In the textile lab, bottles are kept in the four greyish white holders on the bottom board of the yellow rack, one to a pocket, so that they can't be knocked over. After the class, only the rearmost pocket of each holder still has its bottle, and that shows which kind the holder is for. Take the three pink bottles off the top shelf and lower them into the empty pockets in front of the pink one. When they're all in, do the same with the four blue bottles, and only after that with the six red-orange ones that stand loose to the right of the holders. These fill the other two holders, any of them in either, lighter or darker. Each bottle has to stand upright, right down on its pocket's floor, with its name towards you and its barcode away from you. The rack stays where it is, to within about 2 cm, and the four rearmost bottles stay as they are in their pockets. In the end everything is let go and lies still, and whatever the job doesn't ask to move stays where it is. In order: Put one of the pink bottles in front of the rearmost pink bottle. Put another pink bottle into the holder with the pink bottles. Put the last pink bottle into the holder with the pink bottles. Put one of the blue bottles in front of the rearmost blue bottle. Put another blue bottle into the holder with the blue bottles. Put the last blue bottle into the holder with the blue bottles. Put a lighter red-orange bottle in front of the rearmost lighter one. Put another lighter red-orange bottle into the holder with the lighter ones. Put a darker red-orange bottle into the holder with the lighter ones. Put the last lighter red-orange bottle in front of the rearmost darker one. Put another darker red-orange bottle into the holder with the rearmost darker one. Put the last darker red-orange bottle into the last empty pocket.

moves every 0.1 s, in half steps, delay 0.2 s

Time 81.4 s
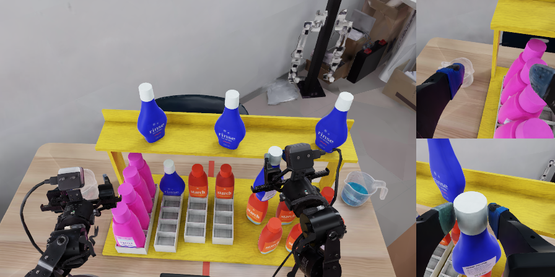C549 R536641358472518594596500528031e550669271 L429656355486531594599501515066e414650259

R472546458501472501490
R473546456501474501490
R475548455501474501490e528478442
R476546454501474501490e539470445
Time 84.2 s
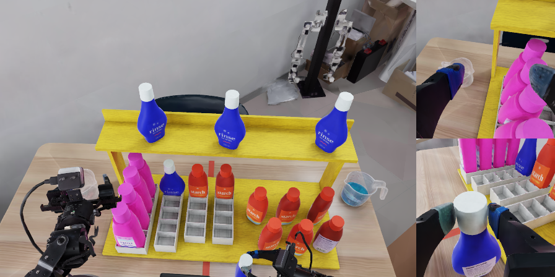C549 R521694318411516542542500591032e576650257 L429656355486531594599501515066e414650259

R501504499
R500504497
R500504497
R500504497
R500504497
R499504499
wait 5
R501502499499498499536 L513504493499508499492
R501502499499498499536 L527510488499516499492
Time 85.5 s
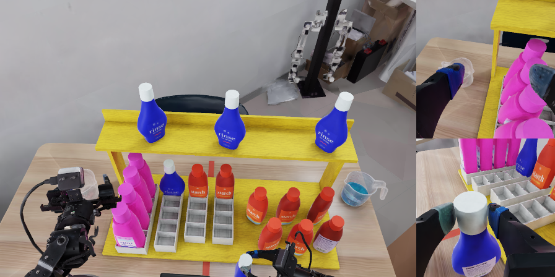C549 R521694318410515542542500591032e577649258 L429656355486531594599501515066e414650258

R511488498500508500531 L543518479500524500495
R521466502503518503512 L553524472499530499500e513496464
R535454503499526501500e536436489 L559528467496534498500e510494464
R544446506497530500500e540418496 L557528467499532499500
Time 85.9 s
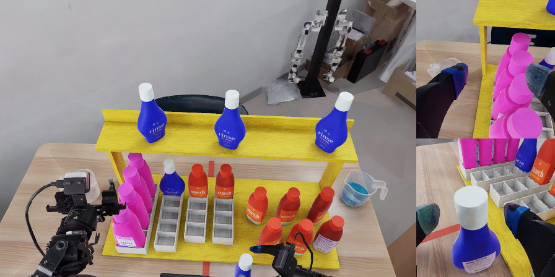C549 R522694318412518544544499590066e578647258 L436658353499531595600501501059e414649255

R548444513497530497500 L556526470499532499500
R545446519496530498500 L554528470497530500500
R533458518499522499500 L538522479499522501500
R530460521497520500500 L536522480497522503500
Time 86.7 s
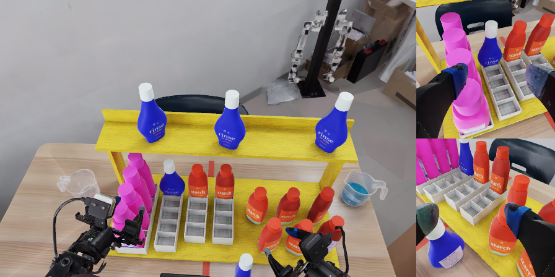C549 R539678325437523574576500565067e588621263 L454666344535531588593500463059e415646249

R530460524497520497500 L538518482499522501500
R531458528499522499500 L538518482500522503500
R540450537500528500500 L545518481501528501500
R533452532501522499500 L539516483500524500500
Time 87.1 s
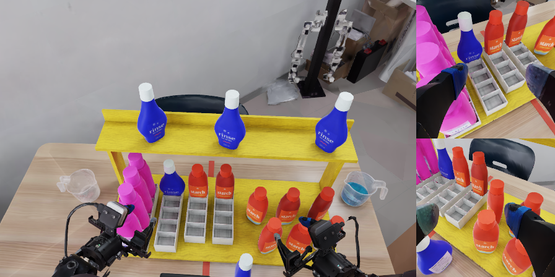C549 R546670331451527583586500551067e586606276 L463671339549533581585500448059e414645251

R533452532501522499500e491462481 L537516484501522501500
R540448537500528500500e501480434 L547516481501528501500
R533450535503524503500 L537514484501524501500
R530446535505524506500 L539514486503524500500
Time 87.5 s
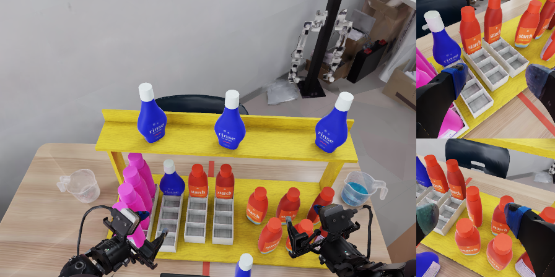C549 R552664335464530588593500538067e584598277 L470674335560533572577500436059e413646253

R533448535504526504500 L550522478501532501500
R520456528507518505500 L560524474501536501500
R506466519508508503500 L560520480503534500500
R497480508507502505500 L560520480501534499500
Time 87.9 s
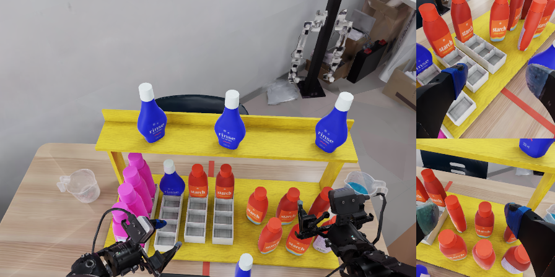C549 R560657341481533592598499521067e585600262 L481679330575535556559500419059e414649258

R497490503 L560522480501534499500
R496494501e502512487 L560522480504534499500
R497492503e502514487 L559520481504532499500e513520556
R496490504 L539510492501520499500e499504550
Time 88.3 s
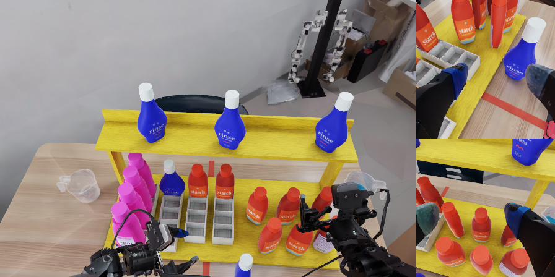C549 R561655342483531593598499519067e585601259 L491684325586535538540500408059e417654263

R496492504 L528508495503518500500
L528510495503518500500
L533512489501520499500
L529506493501514499500e503498541
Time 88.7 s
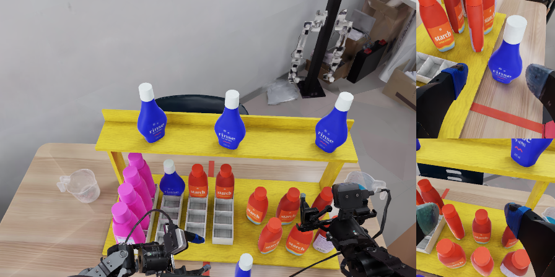C549 R561654343483530594598500518067e586603258 L500689321591535521522500402059e419657272

L521506497503510500500e496490542
L513506496503512503500
L508506503501508501500
L511504498501508499500
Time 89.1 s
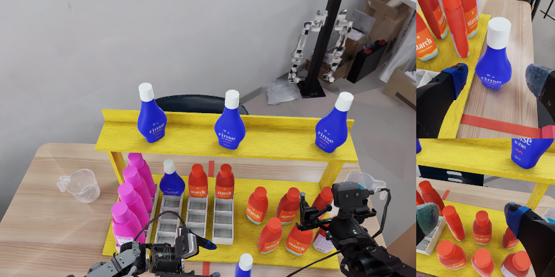C549 R561654343483529594598500518067e586603258 L506691318593535511512500401059e420658278

L514504495501508499500e499492528
L514504495500508500500e497488532
L507502499501506501500
L500500506
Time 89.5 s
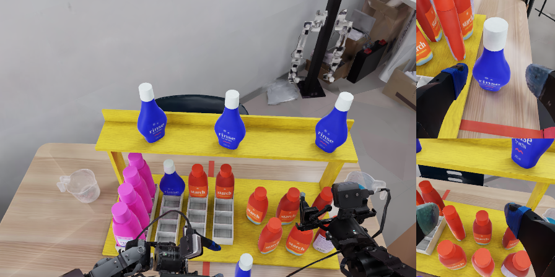C549 R561654343483529594598500518067e586603258 L508692317594534507507500400059e421658281

hold
hold
hold
hold
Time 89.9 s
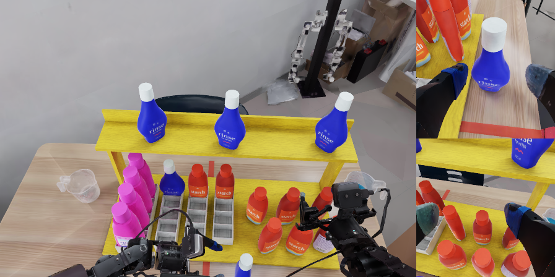C549 R561654343483530594598500518067e586603258 L509692317594535504505500400059e422658284

L525502501
L544506503
L548502499
L541500500e522508526
L535502500e517502528
L530500503
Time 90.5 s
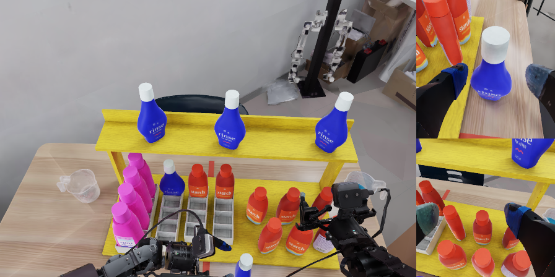C549 R561654343483530594598500518067e586603258 L514693318594535505505500400059e425660285

L524498505
L520500501
L518502499
L518502499
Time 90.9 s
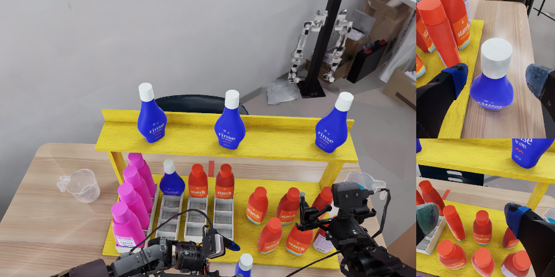C549 R561654343483530594598500518067e586603258 L520694318594535505505501400059e428661289

L517502501
L515500502
L508500500
L506500500
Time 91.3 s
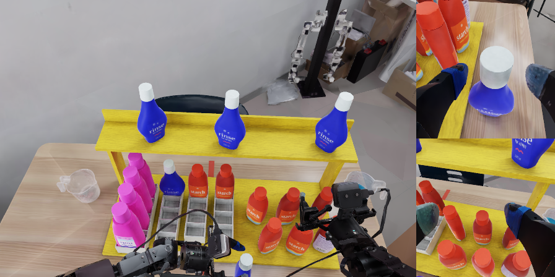C549 R561654343483530594598500518067e586603258 L523694318594535505505500400059e431662290

hold
Le500496508
Le497496508
hold
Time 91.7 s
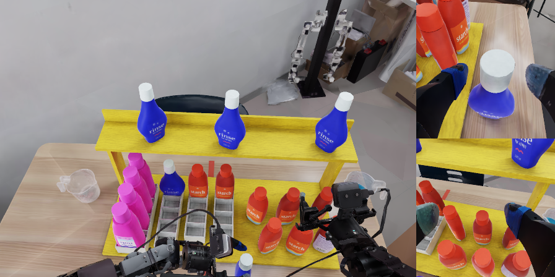C549 R561654343483530594598500518067e586603258 L524694318594535505505500400059e431663290

hold
L497500500500500500460
L499500499500500500460
L500500500500500500460
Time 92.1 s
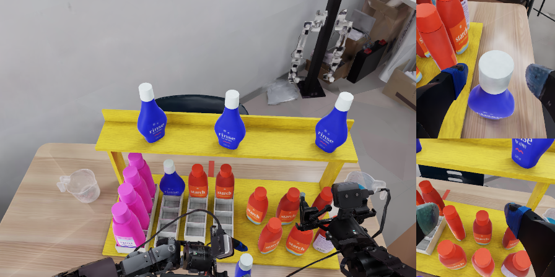C549 R561654343483530594598500518067e586603258 L525694318594535504504501400052e431662291

L500500500500500500468
L500500500500500500469
L500500500500500500469
L500490500
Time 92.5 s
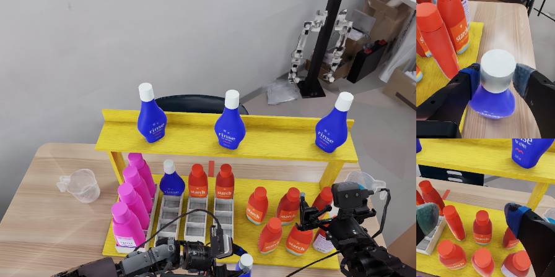C549 R561654343483530594598500518067e586603258 L524694318594535504504501400032e431662291

L500480500
L497472503501494499490
L497466508502488496490
L490458512500478494490
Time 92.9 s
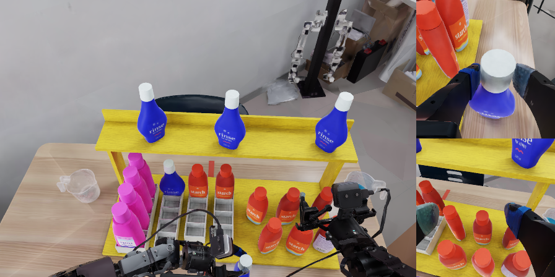C549 R561654343483530594598500518067e586603258 L524694318593537505505501400032e430662291

L484454515499472496490
L477450519499468496490
L471450524499464496490
L465452530500462494490
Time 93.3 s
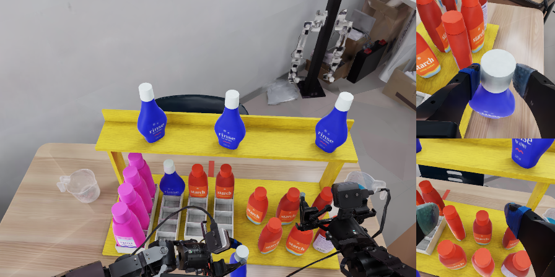C549 R561654343483530594598500518067e586603258 L521687322591537521522502402032e427661288

L463458531500462494490
L460466537500462497490
L457468539500462497490
L454468545502464496490
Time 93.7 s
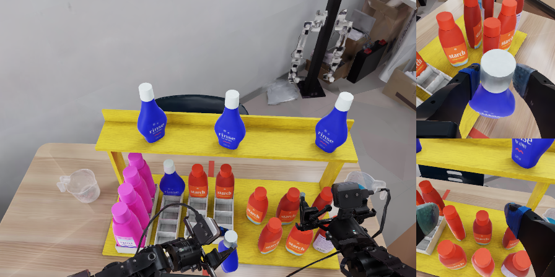C549 R561654343483530594598500518067e586603258 L513680328581536545548501412032e423660283

L454472548503464497490
L451478550503464497490
L454478551503466497490
L454480551503466497490
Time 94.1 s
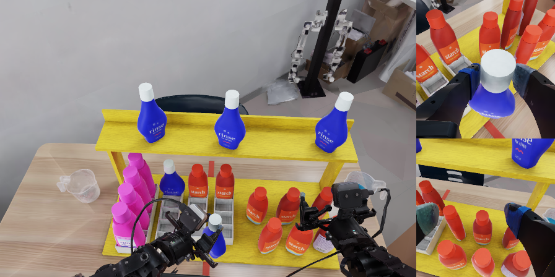C549 R561654343483530594598500518067e586603258 L505676336568537563568500426032e422659280

L453480552503464497490
L455482552506466497490
L455486555504466499490
L455488558504466499490e534524496
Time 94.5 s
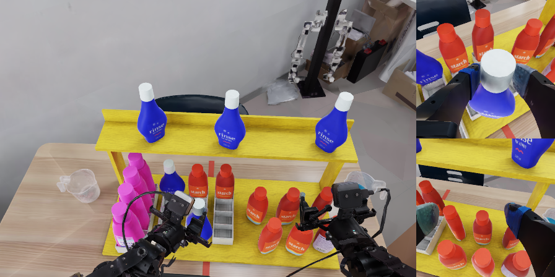C549 R561654343483530594598500518067e586603258 L494674347548537580586500448032e423660279

L455484561506466497490e541530495
L455488558507464496490
L458498555503464497490
L460498556504466499490
